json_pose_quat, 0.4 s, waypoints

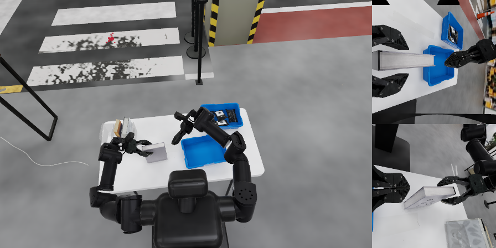R 488 64 224, -38 62 -69, 91 13 -39, 0. L 471 221 187, 10 -80 -59, -99 -12 1, 60. Camera -168 0 1443, 55 -2 -84, -6 -100 -2
{"right": {"position": [0.488, 0.064, 0.224], "rotation": [0.385, -0.652, -0.647, -0.089], "gripper": 0.000}, "left": {"position": [0.471, 0.221, 0.187], "rotation": [0.302, 0.668, -0.589, 0.339], "gripper": 0.060}}

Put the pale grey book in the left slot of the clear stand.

{"right": {"position": [0.487, 0.063, 0.225], "rotation": [0.384, -0.654, -0.646, -0.089]}, "left": {"position": [0.472, 0.218, 0.185], "rotation": [0.301, 0.668, -0.590, 0.338], "gripper": 0.009}}
